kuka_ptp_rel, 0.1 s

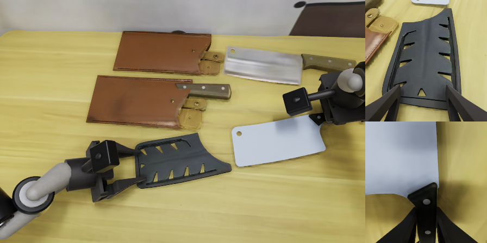R joints -60 33 -77 -71 -11 24 -63, 498 -223 23, -2 -13 -99, 99 15 -4, 22. L joints -11 75 -46 -106 29 -18 -34, 366 173 19, 29 -81 -52, -95 -33 -3, 52. Camera 252 55 552, 38 6 -92, 7 -100 -3

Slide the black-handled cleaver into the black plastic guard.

R: PTP_REL {A1 0.14, A2 -0.48, A3 0.31, A4 0.89, A5 -0.59, A6 -0.94, A7 -0.05}
R: GRIP(0.0)
L: GRIP(51.4)
